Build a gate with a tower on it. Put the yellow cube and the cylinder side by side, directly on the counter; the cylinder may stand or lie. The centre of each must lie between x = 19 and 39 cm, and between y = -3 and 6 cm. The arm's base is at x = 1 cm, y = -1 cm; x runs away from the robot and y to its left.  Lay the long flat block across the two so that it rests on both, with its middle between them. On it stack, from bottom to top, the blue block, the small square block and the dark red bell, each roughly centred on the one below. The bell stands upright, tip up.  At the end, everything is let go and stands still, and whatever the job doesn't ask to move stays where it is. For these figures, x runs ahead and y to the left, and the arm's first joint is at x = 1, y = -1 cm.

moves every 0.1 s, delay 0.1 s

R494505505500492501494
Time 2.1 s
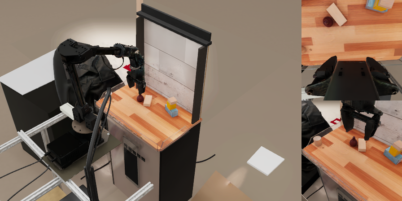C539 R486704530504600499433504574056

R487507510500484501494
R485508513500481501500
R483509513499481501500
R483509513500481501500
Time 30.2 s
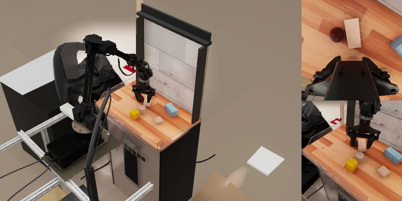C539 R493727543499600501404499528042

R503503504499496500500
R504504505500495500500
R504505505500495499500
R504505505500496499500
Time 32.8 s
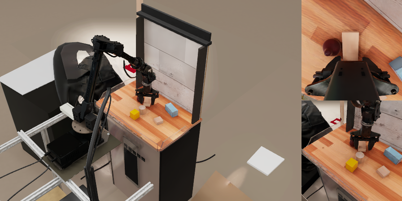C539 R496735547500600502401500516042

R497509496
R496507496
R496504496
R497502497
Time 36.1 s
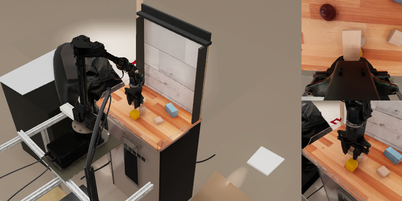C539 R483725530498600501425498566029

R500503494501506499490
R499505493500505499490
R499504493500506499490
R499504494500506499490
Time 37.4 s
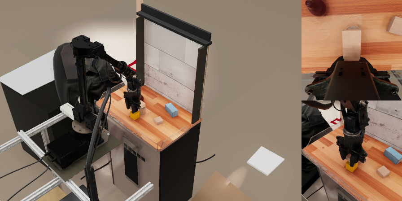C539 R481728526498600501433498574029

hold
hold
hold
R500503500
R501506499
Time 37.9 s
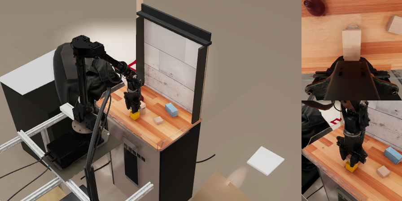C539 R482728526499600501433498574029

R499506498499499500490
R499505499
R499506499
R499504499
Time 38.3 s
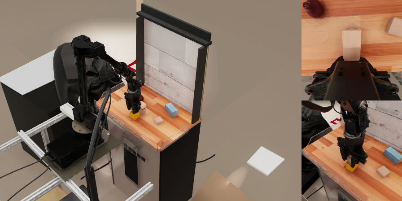C539 R482729526500600503434498575029

R499502500
hold
hold
hold
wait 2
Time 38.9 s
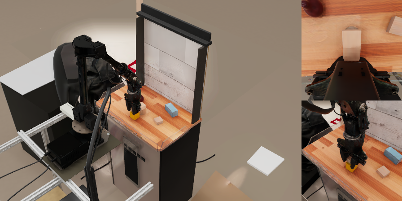C539 R482730526500600502434498575029

hold
R500500500500500500523
R500500499500500500523
R500500500500500500515
hold
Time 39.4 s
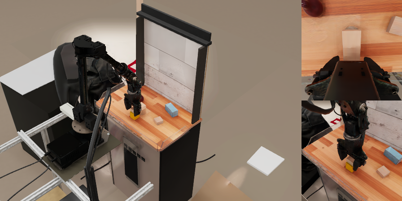C539 R482730526500600502434498575049

R502488502501498499500
R505477504502496499500
R512477504503490499500
R519479505504485498500
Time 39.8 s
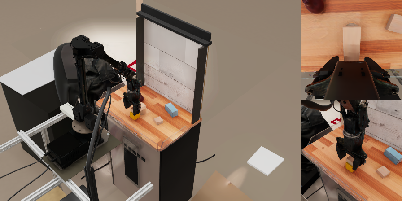C539 R482727526499600501430499571049

R522487503504485500500
R522494502503484501500
R521498502503485501500
R521499502503485501500
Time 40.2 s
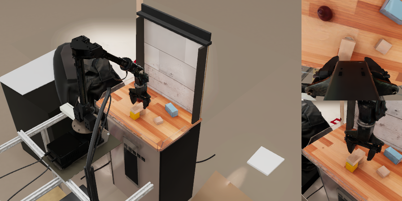C539 R490722528501600506413498549049

R521499502503485501500
R522499502504485501500
R521500502503485501500
R522501502503485500500
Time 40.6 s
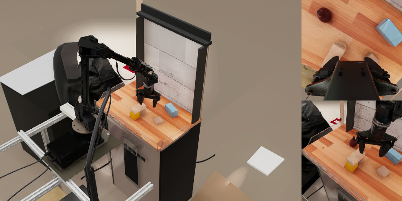C539 R499722529499600509403497524049

R521502502504484501500
R521502502504484501500
R522503502504485501500
R521504502503485501500
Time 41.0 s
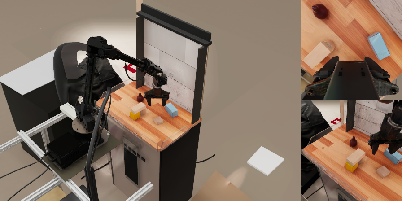C539 R507723531497599513400498496049

R521504501503484501500
R521505502504484501500
R514502501503492501500
R511503500502494501500
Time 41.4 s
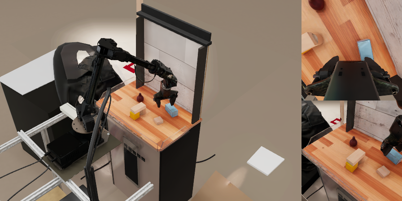C539 R514724532494599515404499472049

R512503501503490501500
R513503501503491501500
R509502500502495501500
R506502501502497501500
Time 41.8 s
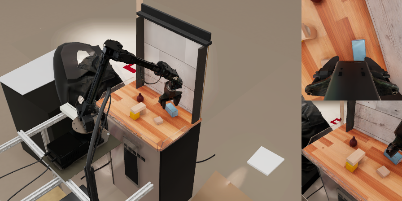C539 R519726533493598516408500460049

R506502501502496501500
R507503501502496501500
R507503501502496501500
R507502500502496501500
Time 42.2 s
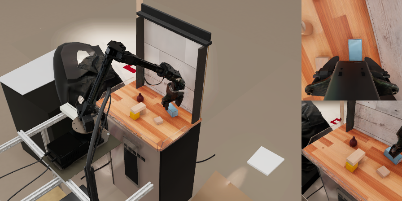C539 R521727533492598516412500453049

R505502500501496501500
R503500500
hold
hold
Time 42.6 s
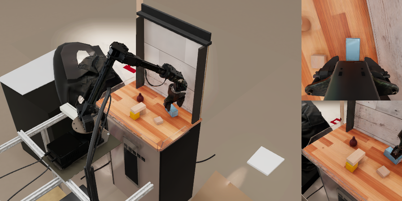C539 R522728533491598516414500449049

hold
hold
hold
hold
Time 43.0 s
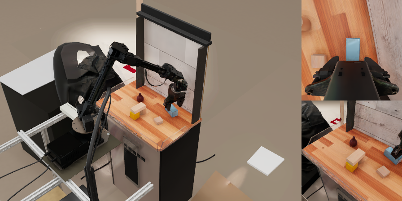C539 R522728533490598517414500449049

hold
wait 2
R500506500
R499511500
R500512499
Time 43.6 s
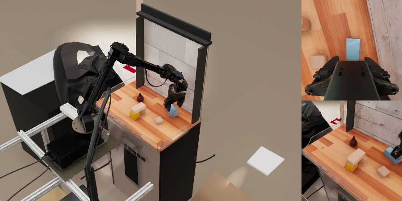C539 R522729533489598517414499449049

R499510499
R499508500
R500508499
R501508500
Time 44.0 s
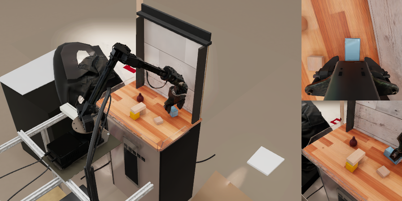C539 R522731533489598517414500449049

R500509499
R500507499
R499504500
R499502500
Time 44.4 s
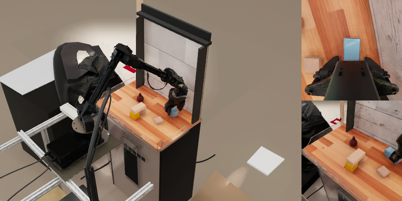C539 R523734533490598517414500449049

hold
R499502500
R499502500
hold
hold
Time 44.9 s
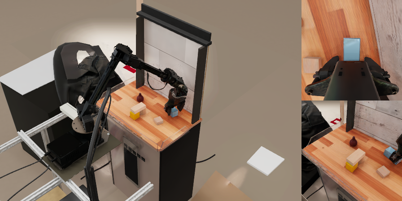C539 R523734533490598517414501449049

hold
hold
R500500499500501500468
R500500500500501500468
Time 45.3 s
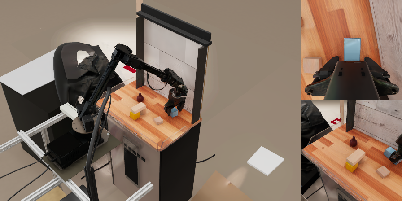C539 R523735533490598517414501449043

R499500500500500501481
R500500500500500500491
R500500500500501500491
R500500500500501500491
R499488500500501500490
R498476501500503500490
R491474501500509499490
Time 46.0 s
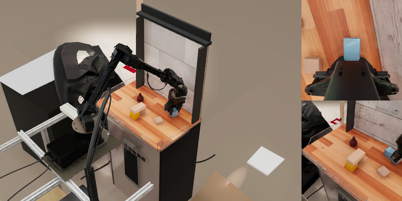C539 R522734533490598518413500450028

R486471503501515497490
R481477503500516498490
R480481502500516499490
R479486502500516499490
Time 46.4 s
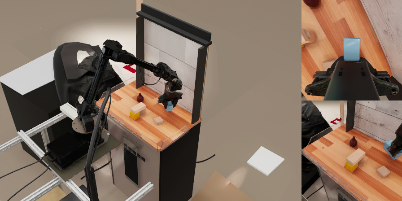C539 R517725532493598520404499473028

R480487500500516498490
R480488501500516498490
R480489501500515498490
R480490501500515498490
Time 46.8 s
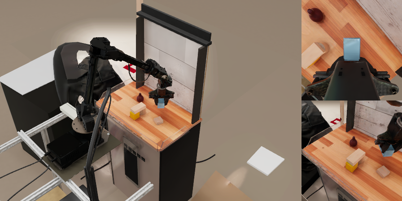C539 R509721531498598521400498501028

R480491501500515498490
R479492501499515498490
R479493501499515499490
R479494501500515499490
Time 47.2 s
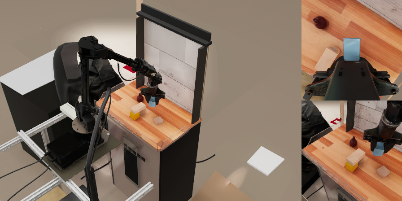C539 R502719530504598519404498528028

R480495501500515498490
R480496500500515498490
R479496501500515498490
R480497501500514498490
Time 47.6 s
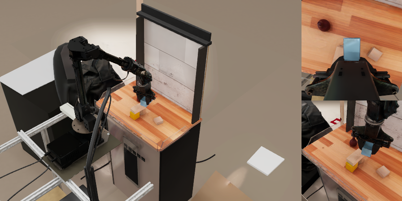C539 R494718529508598517416498554028

R483499502500510498490
R487499502500507498490
R490501501500505499490
R493503501500502499490
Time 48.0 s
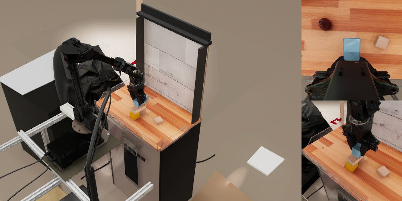C539 R488718528512598515427498568028

R494504501500502499490
R494503501500503499490
R494504501499502499490
R495504501499501499490
